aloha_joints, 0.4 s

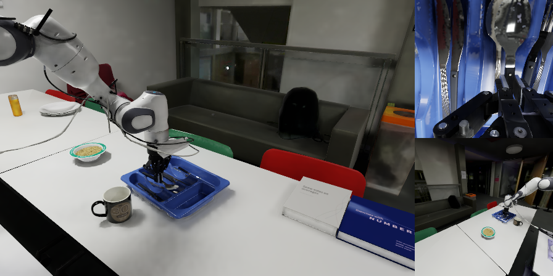R joints -20 36 2 -105 -2 141 -104, 604 -205 54, -3 -2 -100, -100 3 3, 12. Camera -8 -841 624, 76 51 -41, 57 -82 2
[-0.348, 0.629, 0.031, -1.839, -0.043, 2.459, -1.818, 0.13]

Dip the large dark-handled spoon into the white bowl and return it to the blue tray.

[-0.354, 0.696, 0.035, -1.799, -0.041, 2.508, -1.831, 0.00]
